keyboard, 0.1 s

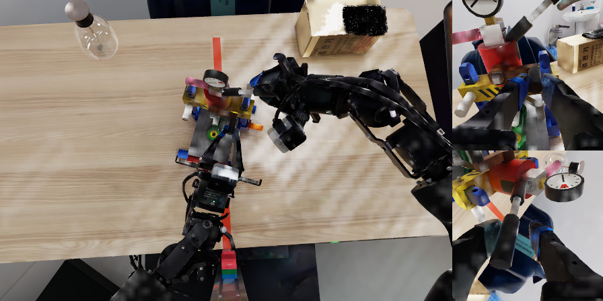R 59 510 225, -72 60 35, -52 -80 29, 25. L 14 581 171, 27 -11 96, 95 18 -25, 12. Camera 750, 1 98 22, 100 -1 0

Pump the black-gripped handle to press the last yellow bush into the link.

R> d1 f1 s1 k1 L> a2 r3 x12
